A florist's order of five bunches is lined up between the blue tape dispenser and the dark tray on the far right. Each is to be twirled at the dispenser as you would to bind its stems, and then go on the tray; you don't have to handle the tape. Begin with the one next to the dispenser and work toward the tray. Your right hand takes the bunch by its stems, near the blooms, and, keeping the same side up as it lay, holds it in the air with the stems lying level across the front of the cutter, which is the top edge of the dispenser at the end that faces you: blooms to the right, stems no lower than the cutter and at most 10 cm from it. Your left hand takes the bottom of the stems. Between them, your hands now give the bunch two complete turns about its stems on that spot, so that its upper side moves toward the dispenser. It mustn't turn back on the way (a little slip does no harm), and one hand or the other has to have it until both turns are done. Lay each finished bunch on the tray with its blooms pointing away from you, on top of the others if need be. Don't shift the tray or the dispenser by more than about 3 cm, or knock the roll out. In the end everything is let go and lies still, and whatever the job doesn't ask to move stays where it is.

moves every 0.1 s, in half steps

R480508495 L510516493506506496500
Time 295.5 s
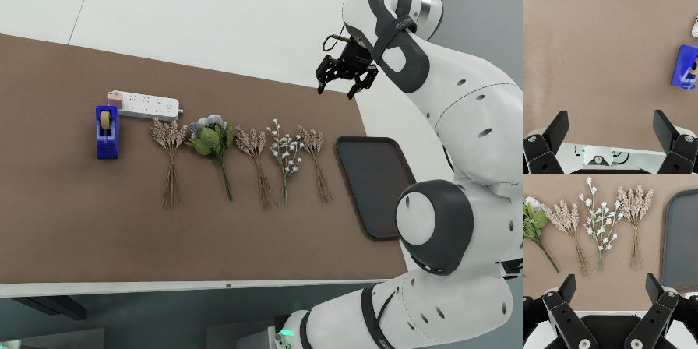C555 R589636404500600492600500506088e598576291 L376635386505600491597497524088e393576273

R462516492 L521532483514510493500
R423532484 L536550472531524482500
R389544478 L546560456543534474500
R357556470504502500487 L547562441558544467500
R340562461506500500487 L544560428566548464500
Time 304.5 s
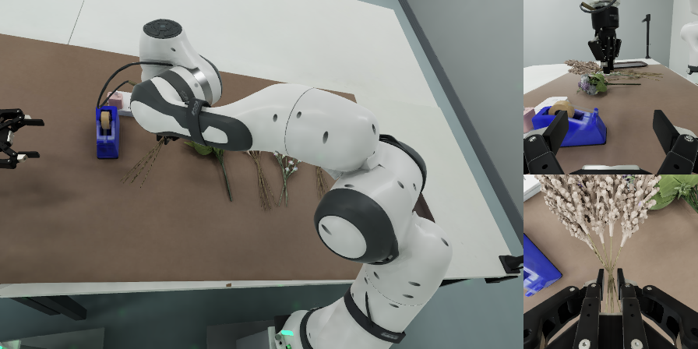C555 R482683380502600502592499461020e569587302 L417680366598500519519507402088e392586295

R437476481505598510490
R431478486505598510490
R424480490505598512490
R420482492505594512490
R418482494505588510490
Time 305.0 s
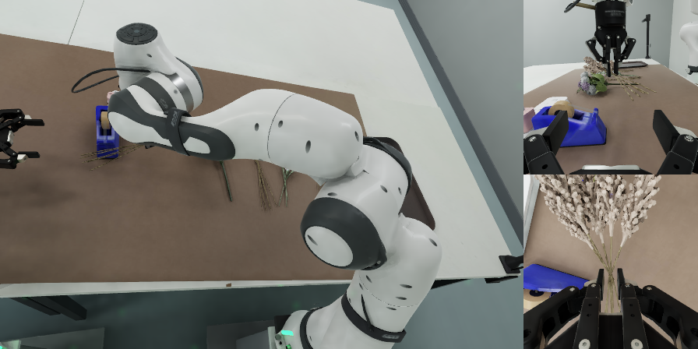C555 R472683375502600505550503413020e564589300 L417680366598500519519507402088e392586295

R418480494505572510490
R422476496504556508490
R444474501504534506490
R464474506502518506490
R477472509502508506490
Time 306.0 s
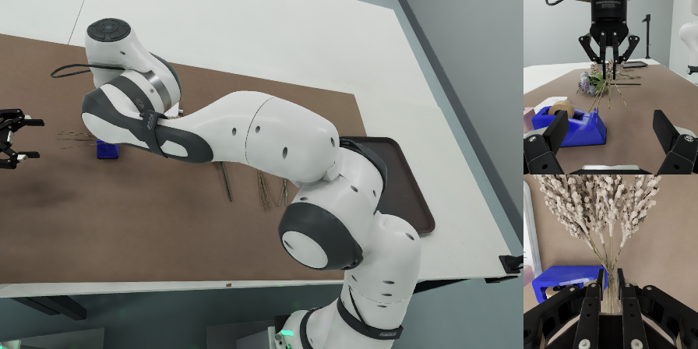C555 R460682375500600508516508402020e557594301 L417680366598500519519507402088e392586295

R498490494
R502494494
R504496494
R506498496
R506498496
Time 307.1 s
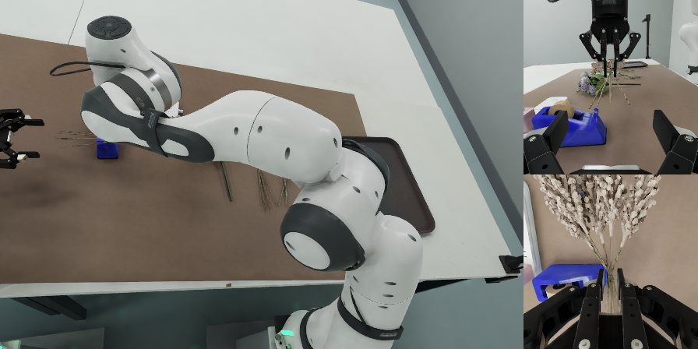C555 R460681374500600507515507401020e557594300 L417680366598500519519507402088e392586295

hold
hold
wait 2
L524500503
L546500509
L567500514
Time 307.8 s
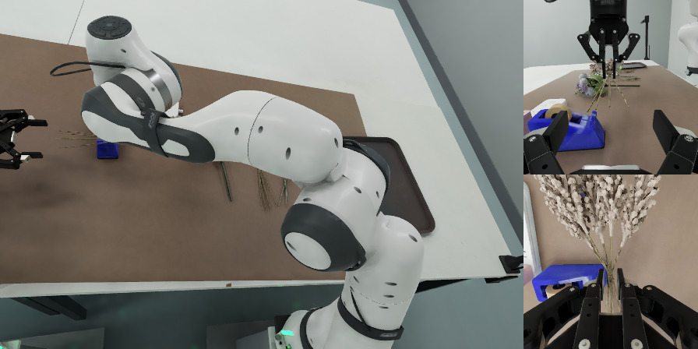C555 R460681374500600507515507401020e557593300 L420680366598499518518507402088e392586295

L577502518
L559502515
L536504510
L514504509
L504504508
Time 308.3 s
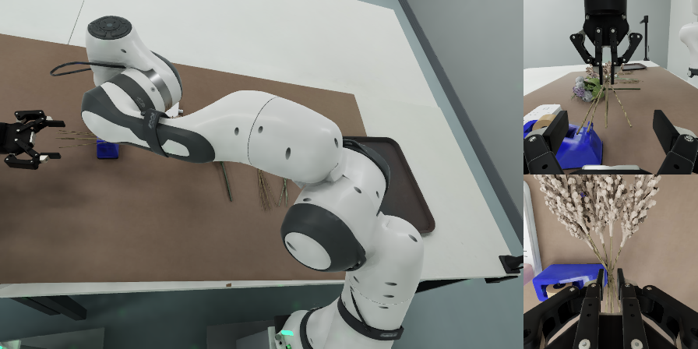C555 R460681374499600507515507401020e557593300 L428680367598499517517508402088e394585293

L501504510496496502500
L501504510496496502500
L504504506498496502460
L504504504500498502460
L504502500502500502460
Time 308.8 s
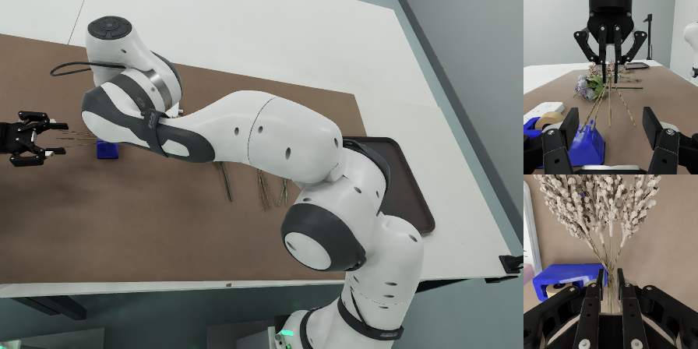C555 R460681374499600507516507401020e557593300 L428680368598500519519506402063e394585293

L500500500502500502470
L500500498502502500484
L500500498502502500484
L500500498500502500484
hold
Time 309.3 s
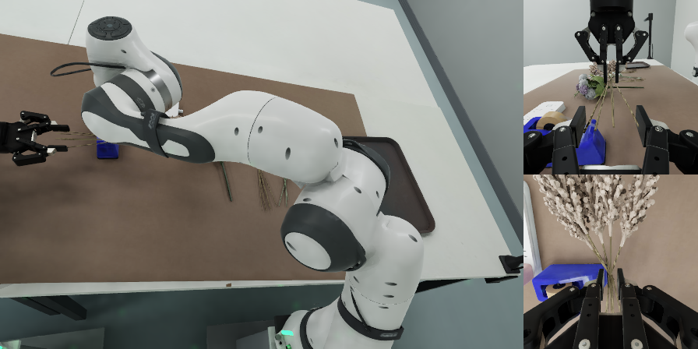C555 R460681374499600507516507401020e557593300 L428680368598500520520507402057e395585292

R498500500500500500532
R498500500500500500532
R498500500500500500532 L500500498476502495490
R498500500500500500523 L500500498452502491490
R500500502504500500511 L498500498413500483490
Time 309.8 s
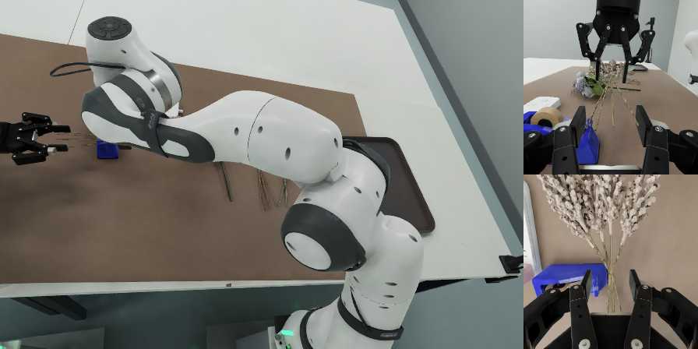C555 R460681374499600507516507401051e557593300 L429680368598500519519497402057e395585292

R500502502508500500500 L498500498383500478490
R500504502514498501500 L498500498365500475490
R504504502522498501500 L498500498357500472490
R512502503530500502500 L498502498355500472490
R516500499534502502500 L498502498353500472490
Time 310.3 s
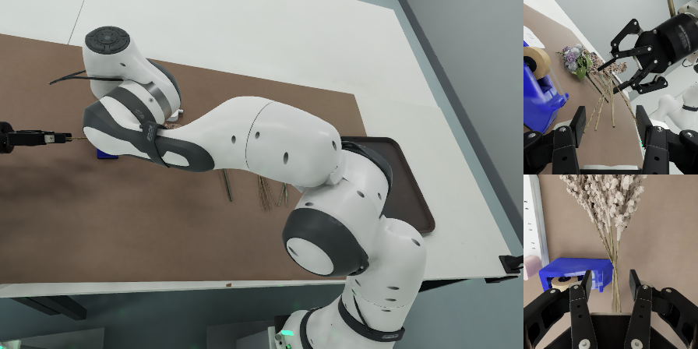C555 R457682375496599515517515403051e557592299 L429680368598499519512423437057e395585292

R520498495536502502500 L498502498355500474490
R522496493526502501500 L498502498395500480490
R520496495526500501500 L498502496395502480490
R520496499528500502500 L498502496383502478490
R518498503534502502500 L496504496365502475490
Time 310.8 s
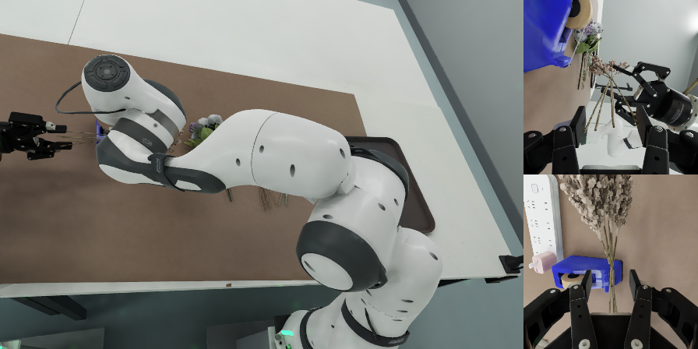C555 R458682376493594534517535408051e561588293 L429680368598499520495402521057e395584292

R516498499534502504500 L496504496357502474490
R514498495534500504500 L494504496353502474490
R514496495534500504500 L494502496353502472490
R514496497536500504500 L492502496351502472490
R512494497536500506500e469494402 L492502496355502472490
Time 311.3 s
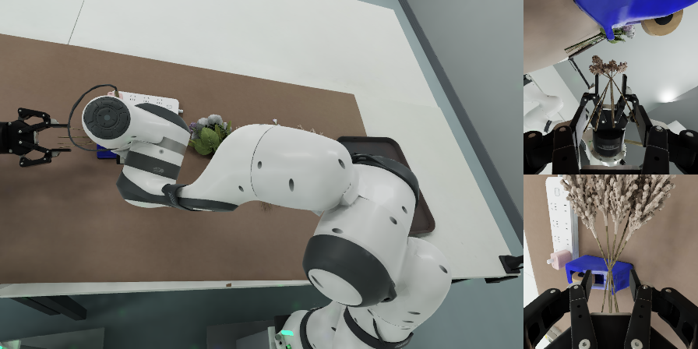C555 R459683376490585551515552416051e561586287 L429680368598499520481462590057e395584292

R510492497528500504500e467498408 L492502496395502480490
R506490494532500506500e450510383 L492502496393502480490
R498492494532500506500e437524372 L494502496383502478490
R494500498532500506500e425542368 L494502496365504475490
R490502503532500506500e426548384 L492502496357504472490
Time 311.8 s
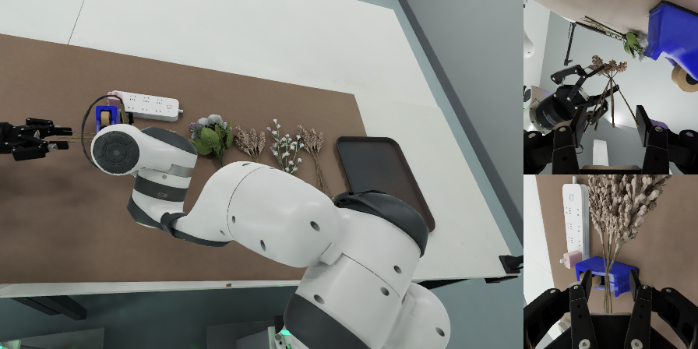C555 R461682375488577562514563424051e556586272 L429680368598499520481531593057e394584292

R488502507528498502500 L492502496353504472490
R487504509520498499500 L492502496351504472490
R491504512512500501500e460536458 L492502496351504472490
R493502512506502500500e470530466 L492502496351504472490
R496502508 L492502496349504472490
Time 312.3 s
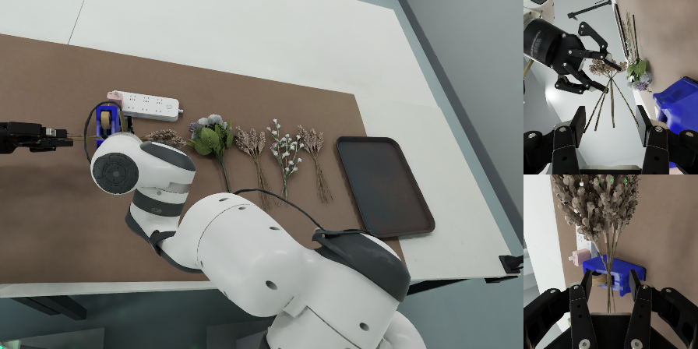C555 R460681376486570569511571430051e548591260 L429680368598499520495596527057e394584292

R494502502506498496500 L492502496349504472490
R492502500504496496500 L492502496349502472490
R494500502 L492502496369502475490
Re480524471 L492502496389502480490
R498498502e480524469 L494502496429502486490
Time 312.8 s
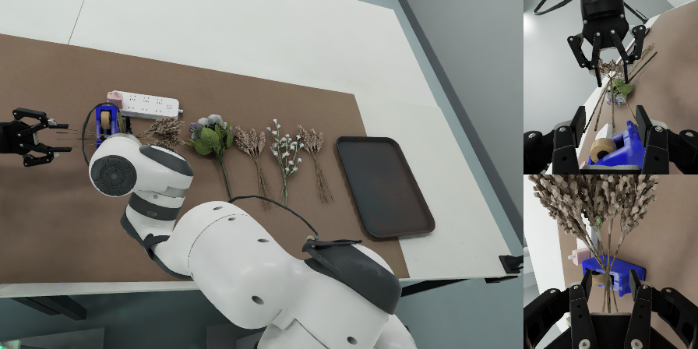C555 R460682376486570570513572431051e546594257 L429680368598499520513578438057e394584292

L494502496460502494490
L494502496482502497490
R500504500 L492502496490502499490
L492502496494502500490
R504498502 L492502496
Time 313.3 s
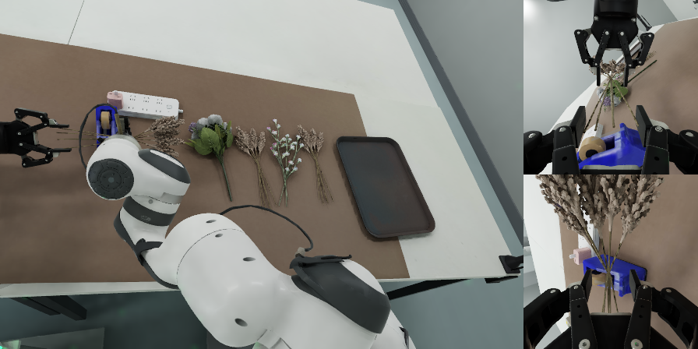C555 R459682376486569572514573433051e544597254 L429680368598499520515570430057e393584292

L494502496
L496500498
R500502496498500500460
R500502496498500500460
R500502496498500500460e495508490
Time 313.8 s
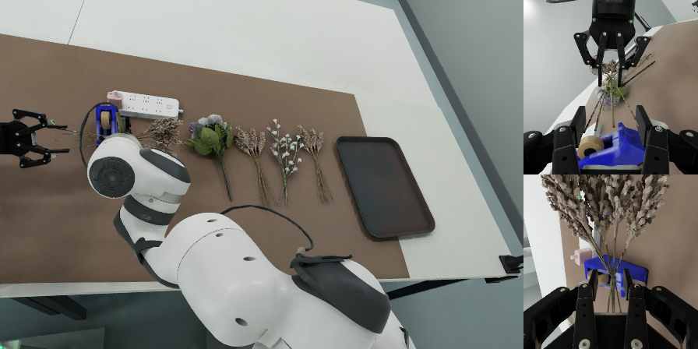C555 R459682376486569571513573432029e544597254 L428680368598500519514569429057e392584292

R500502496498500500465e495508490
R500500498500500500479
R500500500502500498480 L500504502
R500500500502500498480 L500504502
R500500500502500498480 L500504502
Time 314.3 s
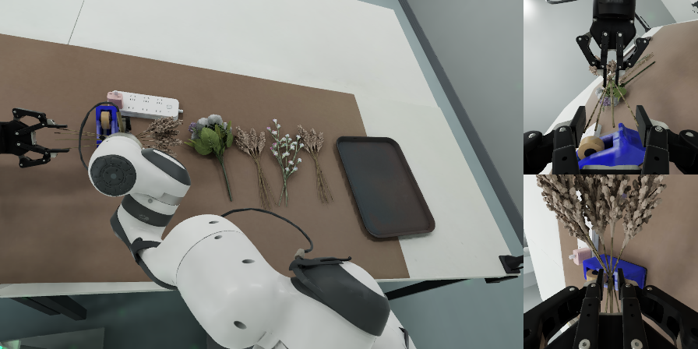C555 R459682376486570570513572432020e543597253 L428680368598500519514569429057e392584292

L500504502
L500504502
L500504502
L500504502
L500504502
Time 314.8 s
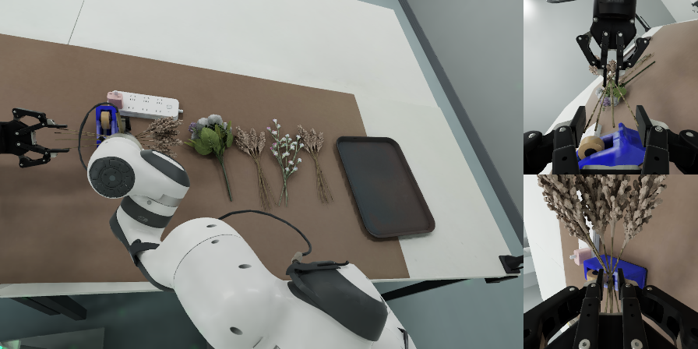C555 R459682376486569571513572432020e543598252 L428680368598500519514569429057e392584292

L500504502
L500504502
L500504502500500500532
L500504502500500500532
L492504500502500500532
L482504497502500500521
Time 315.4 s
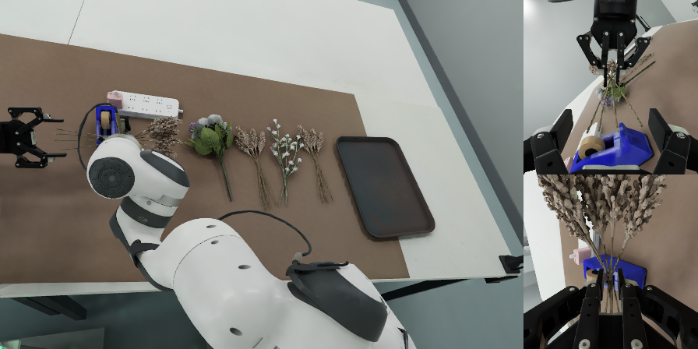C555 R459682376486569571515573433020e543598252 L428680368598500519514569429081e392584292

Re493510490 L466504494526500505508
Re493512488 L449504489548500509500
R502500500494502500490 L445504487585500517500
R502500500490502497490 L449500487615500520500
R500498500480500497490 L466500490633502523500
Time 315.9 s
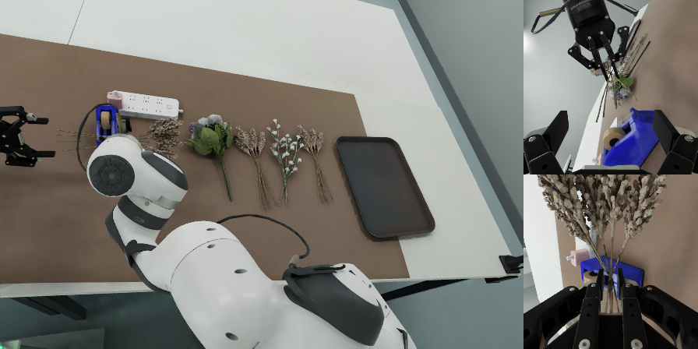C555 R460683376488571570515571431020e542598252 L421680367598502520505594467088e390584292

R496496500470500496490 L480498493641502524500
R494494500460498498490 L490498495643504524500
R490490497456498500490 L496498496645504526500
R488484495454498501490 L496498496647504526500
R486480491454498503490 L496498496647502526500
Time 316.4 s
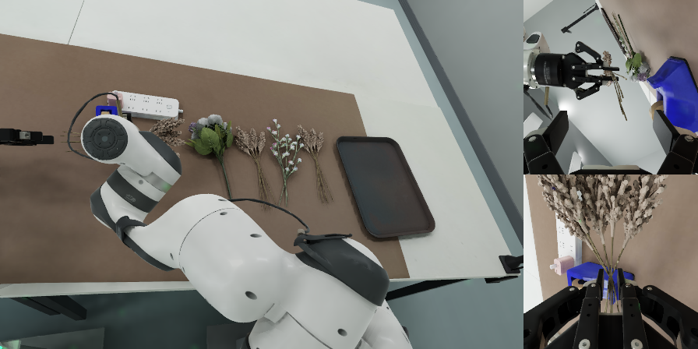C555 R461685376494583555517555418020e544595261 L420680367598501520487581558088e389585292

R487480489454496501490 L494498496647502526500
R487482489456496502490 L494498496647502526500
R488482491458498502490 L494498496647502528500
R488482493458498502490 L494498496643502528500
R488482495470498502490 L494500496603500520500
